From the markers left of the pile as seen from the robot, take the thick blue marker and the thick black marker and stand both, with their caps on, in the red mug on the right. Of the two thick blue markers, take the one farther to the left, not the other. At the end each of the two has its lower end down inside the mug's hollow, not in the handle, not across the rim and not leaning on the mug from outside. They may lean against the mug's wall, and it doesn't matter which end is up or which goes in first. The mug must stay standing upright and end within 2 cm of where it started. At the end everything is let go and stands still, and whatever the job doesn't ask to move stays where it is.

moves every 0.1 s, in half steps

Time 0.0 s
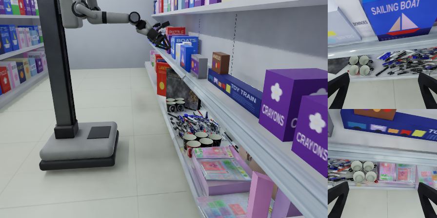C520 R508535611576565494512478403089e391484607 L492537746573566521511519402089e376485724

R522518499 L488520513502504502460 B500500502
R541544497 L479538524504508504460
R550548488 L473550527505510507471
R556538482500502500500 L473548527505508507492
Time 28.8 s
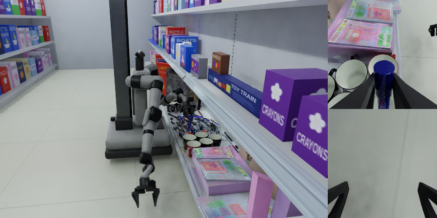C520 R480721505512566425408479467089e486634606 L546652629517548414402499480022e492653738

L499504496
L502504498
L502506498
L500506498
L500504500
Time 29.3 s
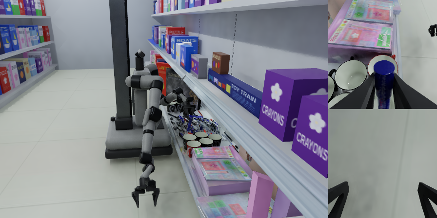C520 R480721505512566425408479467089e486634606 L546652629518548414402499479022e492653737

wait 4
L502504482
L505504464
L507500446
L511496437
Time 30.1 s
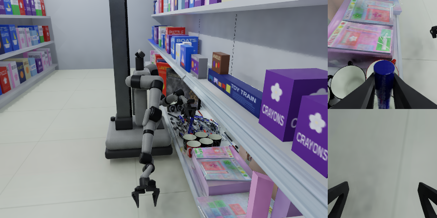C520 R480721505512566425408479467089e486634606 L547653621518548414402499479022e494651731

L509496431
L508494428
L510496429
L511498431
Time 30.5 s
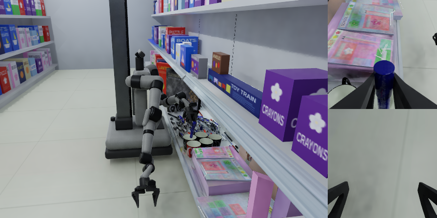C520 R480721505512566425408479467089e486634606 L549654607518548414402499479022e496647720

L507516446
L505530460
L505548480
L501558492
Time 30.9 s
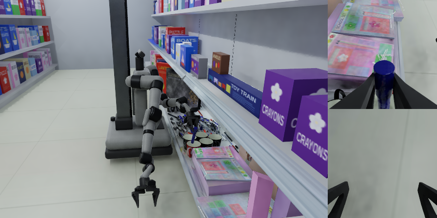C520 R480721505512566425408479467089e486634606 L550660599518547414402499480022e496644715

L500558500
L499558504
L499542504e503502506
L504532503e505498505
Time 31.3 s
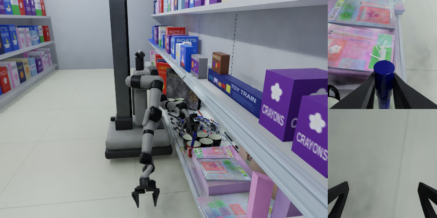C520 R480721505512566425408479467089e486634606 L549670599518547414402499480022e495646715

L504526503
L502524502
L504520503
L504520503
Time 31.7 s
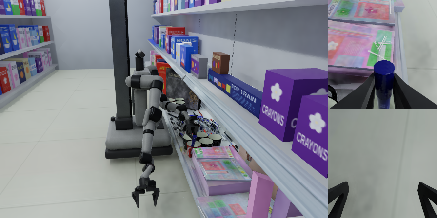C520 R480721505512566425408479467089e486634606 L549673599517547414402500480022e495646715

L505520505
L504516503
L504516503
L504518503
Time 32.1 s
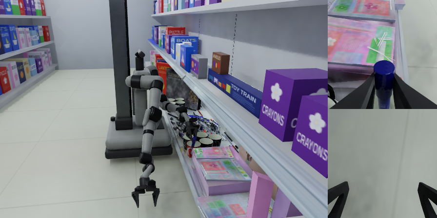C520 R480721505512566425408479467089e486634606 L549676599517548414402500480022e495646715

L505514505
L503508505502498500514
L504502503500498500514
L504502501500498500512
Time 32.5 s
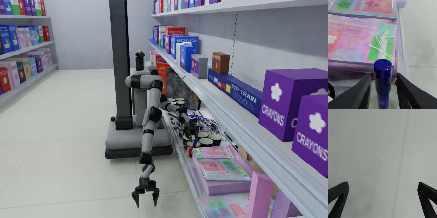C520 R480721505512566425408479467089e486634606 L550677599518548414402500480033e495646715

hold
L502504502
L500504502
hold
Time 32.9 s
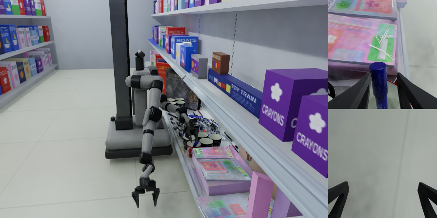C520 R480721505512566425408479467089e486634606 L550677599518548414402500479034e495646715

hold
hold
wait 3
L499494510
L495486520
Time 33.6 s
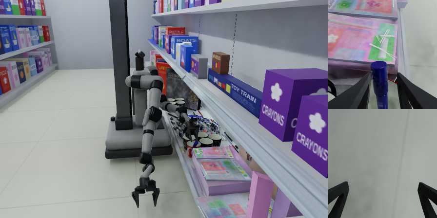C520 R480721505512566425408479467089e486634606 L550676601519548414402500479034e494647717

L493478535
L490478547
L486482559
L481488566
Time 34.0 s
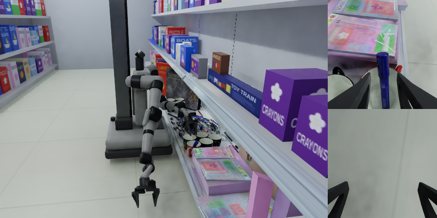C520 R480721505512566425408479467089e486634606 L549670611520547414403500477034e492651726

L482500570
L482506572
L488508575
L496508576504500503500
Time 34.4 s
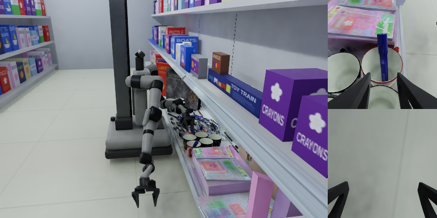C520 R480721505512566425408479467089e486634606 L546670625520548414403500477034e489655739

L498506572
L498506570506502503500
L504508575506500503500
L506506574506498501500
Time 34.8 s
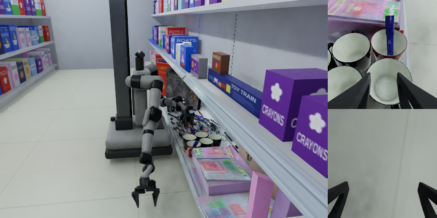C520 R480721505512566425408479467089e486634606 L547671640521551416403500475034e487655750

L504508571506500503500
L505508569506500503500
L510508572506498501500
L504506571506500503500
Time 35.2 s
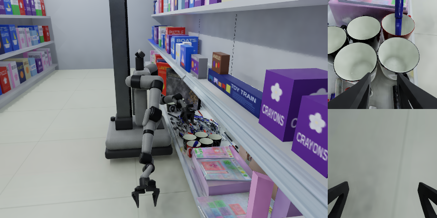C520 R480721505512566425408479467089e486634606 L549672654523554419404500473034e484654760

L504506571506500503500
L508506572506498501500
L504506571506498503500
L504506571506500503500
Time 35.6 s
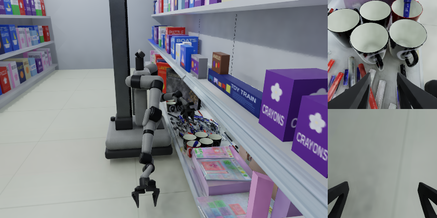C520 R480721505512566425408479467089e486634606 L551673669524557422405500470034e481651770

L507506570506500503500
L507506570506498503500
L505502569506498501500
L503504569506500503500e491466551
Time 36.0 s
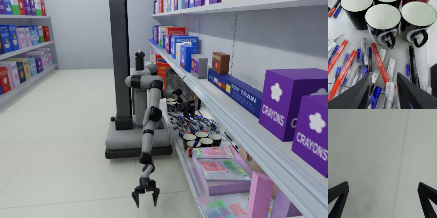C520 R480721505512566425408479467089e486634606 L553674683526561425405499467034e478647779

L503506569508498503500e493462550
L510504572510496501500
L513500570510496501500
L509502570510496501500
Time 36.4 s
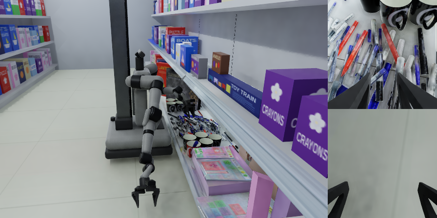C520 R480721505512566425408479467089e486634606 L555676698528566431407500463034e476641788

L507502570510496501500
L505504569510496503500
L503506567511496506500e495454536
L505504567511494506500e497450536
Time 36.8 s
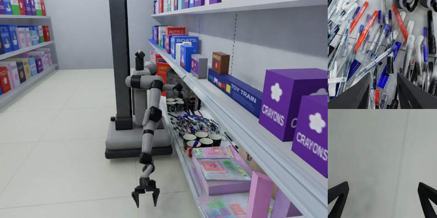C520 R480721505512566425408479467089e486634606 L556676712528572436408500460034e473634794

L514502573514492502496
L514508577516492502500
L512508576516490502500
L512506576516490504500
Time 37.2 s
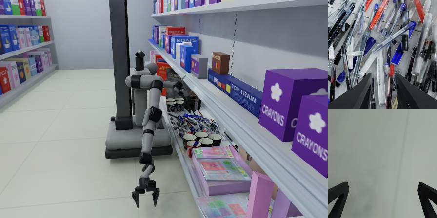C520 R480721505512566425408479467089e486634606 L559677726531578446411504454030e472626799

L510506574515490506500e499454520
L512506576516490504500e502452518
L513504579518490502500
L510508574518488504500
